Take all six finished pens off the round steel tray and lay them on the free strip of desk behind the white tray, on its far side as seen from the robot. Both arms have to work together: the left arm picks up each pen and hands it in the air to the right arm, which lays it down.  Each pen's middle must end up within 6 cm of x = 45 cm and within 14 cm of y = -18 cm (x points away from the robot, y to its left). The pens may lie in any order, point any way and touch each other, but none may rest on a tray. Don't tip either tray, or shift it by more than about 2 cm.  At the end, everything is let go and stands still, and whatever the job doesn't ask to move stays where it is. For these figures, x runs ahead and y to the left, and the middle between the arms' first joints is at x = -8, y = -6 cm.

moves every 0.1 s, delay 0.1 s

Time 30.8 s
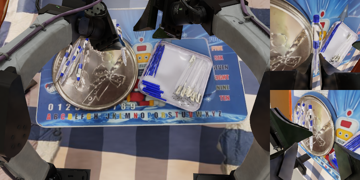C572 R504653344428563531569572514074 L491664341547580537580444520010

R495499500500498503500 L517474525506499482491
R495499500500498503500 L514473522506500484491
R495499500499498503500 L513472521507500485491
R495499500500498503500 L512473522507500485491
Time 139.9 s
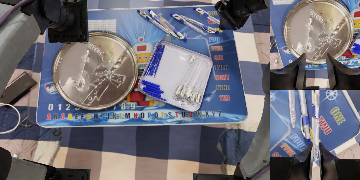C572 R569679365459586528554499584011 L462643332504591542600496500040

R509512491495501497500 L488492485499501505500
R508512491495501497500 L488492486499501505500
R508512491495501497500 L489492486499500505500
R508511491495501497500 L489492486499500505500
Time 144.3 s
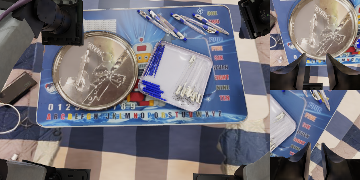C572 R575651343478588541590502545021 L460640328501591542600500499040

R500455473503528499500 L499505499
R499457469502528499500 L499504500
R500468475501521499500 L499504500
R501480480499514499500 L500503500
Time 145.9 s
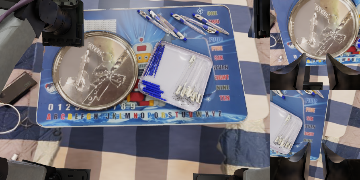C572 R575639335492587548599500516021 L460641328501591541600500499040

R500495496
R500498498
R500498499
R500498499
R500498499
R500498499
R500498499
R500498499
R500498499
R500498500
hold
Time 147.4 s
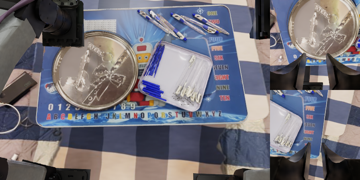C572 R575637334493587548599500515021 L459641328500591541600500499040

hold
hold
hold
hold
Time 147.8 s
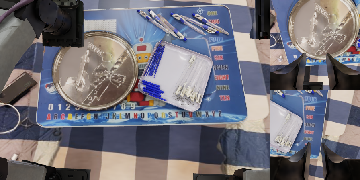C572 R575637334493587548599500515021 L459641328500591541600500499040

hold
hold
hold
hold
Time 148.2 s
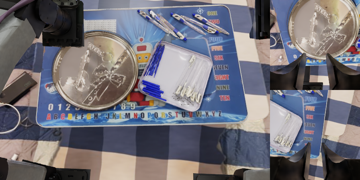C572 R575637334493587548599500515021 L459641328500591541600500499040

done
